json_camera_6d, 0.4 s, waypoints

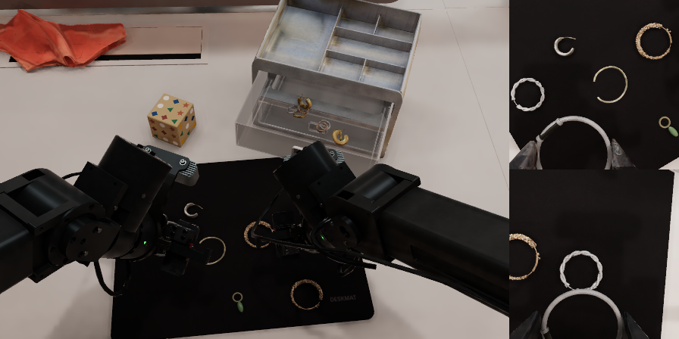R 82 88 718, -7 17 98, 99 -13 9, 49. L -118 86 669, 18 16 97, 92 32 -22, 49. Camera 713, -1 -56 -83
{"right": {"position": [0.082, 0.088, 0.718], "rotation": [-0.144, -0.977, 0.158, 0.987, -0.130, 0.091], "gripper": 0.049}, "left": {"position": [-0.118, 0.086, 0.669], "rotation": [0.343, -0.935, 0.088, 0.922, 0.317, -0.222], "gripper": 0.049}}

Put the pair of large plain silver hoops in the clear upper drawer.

{"right": {"position": [0.085, 0.041, 0.685], "rotation": [-0.094, -0.979, 0.182, 0.995, -0.085, 0.054], "gripper": 0.043}, "left": {"position": [-0.118, 0.086, 0.669], "rotation": [0.344, -0.935, 0.088, 0.921, 0.318, -0.223], "gripper": 0.043}}
